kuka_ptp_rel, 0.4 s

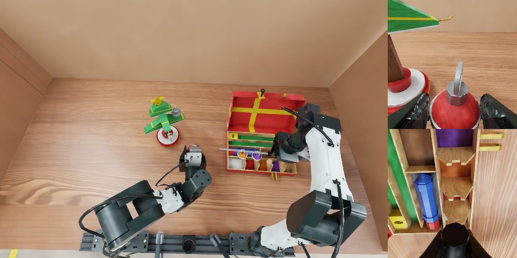R joints -15 101 90 -81 -10 79, 307 -309 161, 1 21 -98, -100 9 1, 17. L joints -57 109 38 50 -57 -18, 339 1 116, 98 6 -19, 6 -100 -4, 37. Camera 54 -19 862, 45 2 -89, 3 -100 -1

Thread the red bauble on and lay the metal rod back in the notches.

R: PTP_REL {A1 9.12, A2 -0.66, A3 -1.12, A4 2.29, A5 -0.05, A6 9.36}
R: GRIP(13.2)
L: PTP_REL {A1 -0.72, A2 1.04, A3 1.30, A4 0.13, A5 -0.81, A6 0.08}
L: GRIP(35.1)
